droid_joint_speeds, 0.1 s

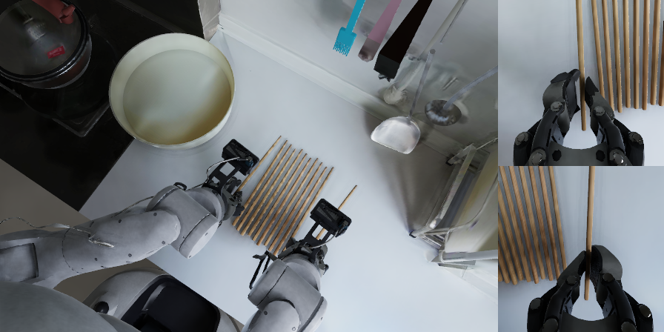R joints -89 -89 82 -122 -97 13 85, 387 -209 45, 49 -5 -87, -10 -99 0, 5. L joints 70 -94 -47 -100 99 35 -85, 398 -11 46, 49 -6 -87, -11 -99 0, 5. Camera 264 -132 852, 24 15 -96, 53 -84 0

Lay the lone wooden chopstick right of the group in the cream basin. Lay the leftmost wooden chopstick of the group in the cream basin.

[-0.07, -0.16, -0.06, -0.38, -0.13, -0.36, -0.03, 1.00, 0.32, -0.06, -0.17, -0.54, 0.46, -0.40, 0.08, 1.00]
